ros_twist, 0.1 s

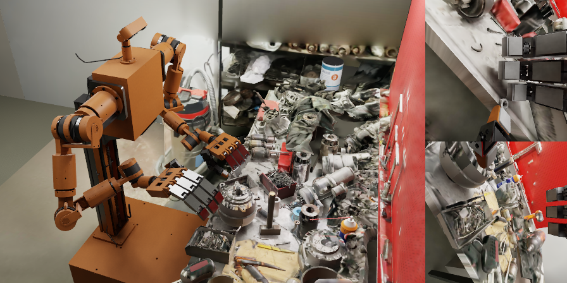R 465 -356 209, 55 25 -80, -37 93 3, 114, tips -129 -32 146, -226 -161 109, -205 -195 105, -177 -220 91. L 453 52 8, 28 12 -95, 94 16 29, 13, tips -135 66 122, -121 93 114, -85 106 114, -62 130 103. Camera 915 -1471 1281, -28 78 -56, 94 34 0

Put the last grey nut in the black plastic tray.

right_twist: {linear: {x: 0.000, y: 0.000, z: 0.000}, angular: {x: 0.00, y: 0.00, z: 0.00}}
right_gripper: {position: 0.114}
right_thumb: {thumb_x: 0.000, thumb_y: 0.000, thumb_z: 0.000}
right_index: {index_x: 0.000, index_y: 0.000, index_z: 0.000}
right_middle: {middle_x: 0.000, middle_y: 0.000, middle_z: 0.000}
right_ring: {ring_x: 0.000, ring_y: 0.000, ring_z: 0.000}
left_twist: {linear: {x: 0.002, y: 0.003, z: -0.010}, angular: {x: 0.00, y: 0.00, z: 0.00}}
left_gripper: {position: 0.012}
left_thumb: {thumb_x: 0.000, thumb_y: 0.000, thumb_z: 0.000}
left_index: {index_x: 0.000, index_y: 0.000, index_z: 0.000}
left_middle: {middle_x: 0.000, middle_y: 0.000, middle_z: 0.000}
left_ring: {ring_x: 0.000, ring_y: 0.000, ring_z: 0.000}
